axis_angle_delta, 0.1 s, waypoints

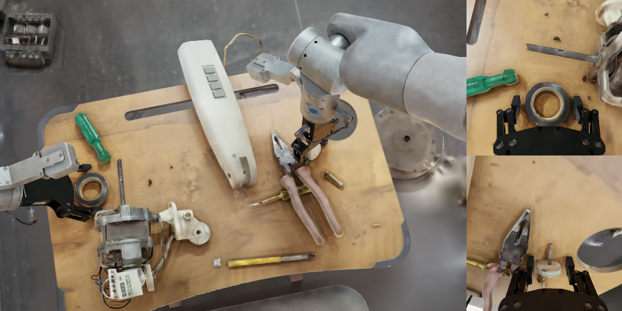R 421 -148 22, -17 -3 -98, 55 -83 -7, 42. L 423 246 20, 8 -66 -74, -99 -12 0, 69. Camera 145 47 991, 28 -6 -96, -19 -98 0

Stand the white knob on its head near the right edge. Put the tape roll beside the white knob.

right position: -0.1 0.1 -0.1; rotation: 0.59 0.04 0.81 0.8; gripper: 0.0
left position: -0.1 -0.1 -0.2; rotation: 0.21 -0.24 -0.95 0.3; gripper: 1.7
